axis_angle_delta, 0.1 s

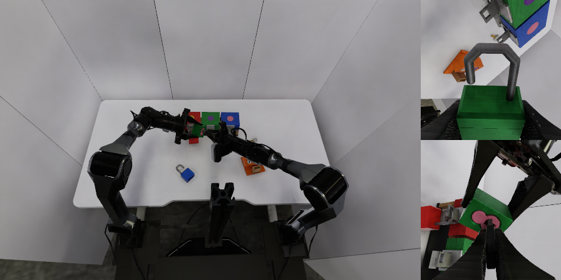R 338 12 233, 59 73 -35, 44 8 90, 7. L 367 61 213, 12 -82 -56, 74 -30 60, 48. Camera -140 27 1003, 50 -2 -86, -1 -100 2

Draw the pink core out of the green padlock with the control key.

right position: -0.1 -0.3 0.2; rotation: -0.65 -0.72 0.24 6.0; gripper: 0.0
left position: -0.2 -0.2 0.0; rotation: -0.42 0.18 -0.89 0.6; gripper: 0.5
